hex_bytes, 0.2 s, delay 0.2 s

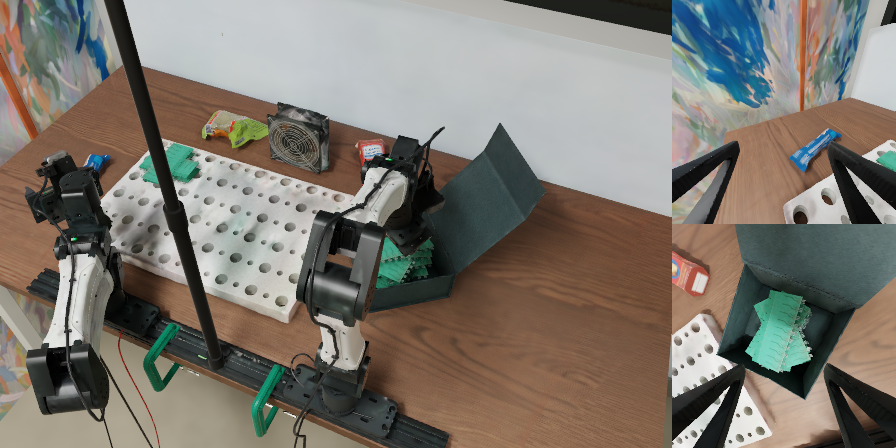R 131 891 768, 17 94 30, 60 14 -79, 81. L -570 853 873, -69 9 72, 72 7 69, 91. Camera 1050, 1 75 67, 100 -1 0

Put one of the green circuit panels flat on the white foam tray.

83A7B28987507348AA1D8800800800800800800000
